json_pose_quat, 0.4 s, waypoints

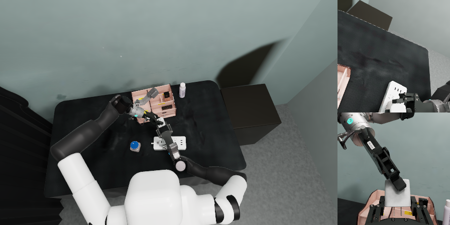R 459 -16 209, 88 33 34, 32 -94 8, 48. L 474 -11 238, -8 -70 -71, -89 -27 36, 32. Camera 24 -38 1240, 45 -2 -89, -9 -100 -2
{"right": {"position": [0.459, -0.016, 0.209], "rotation": [0.108, -0.561, -0.127, -0.811], "gripper": 0.048}, "left": {"position": [0.474, -0.011, 0.238], "rotation": [0.340, 0.778, -0.501, 0.165], "gripper": 0.032}}

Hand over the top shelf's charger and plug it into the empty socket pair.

{"right": {"rotation": [0.108, -0.561, -0.126, -0.811], "gripper": 0.008}, "left": {"position": [0.475, -0.011, 0.237], "rotation": [0.339, 0.779, -0.501, 0.166], "gripper": 0.000}}
